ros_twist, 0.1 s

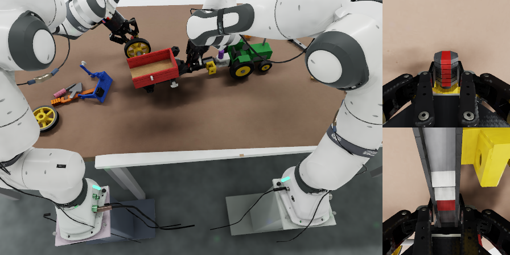R 457 -14 69, -7 33 -94, -98 -20 1, 34. L 618 213 60, 3 -46 -89, 23 -86 45, 33. Camera -235 17 914, 44 -3 -90, -6 -100 0

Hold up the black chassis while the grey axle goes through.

right_twist: {linear: {x: 0.000, y: 0.000, z: 0.000}, angular: {x: 0.00, y: 0.00, z: 0.00}}
right_gripper: {position: 0.000}
left_twist: {linear: {x: -0.066, y: -0.020, z: 0.001}, angular: {x: 0.30, y: 0.10, z: -0.01}}
left_gripper: {position: 0.000}
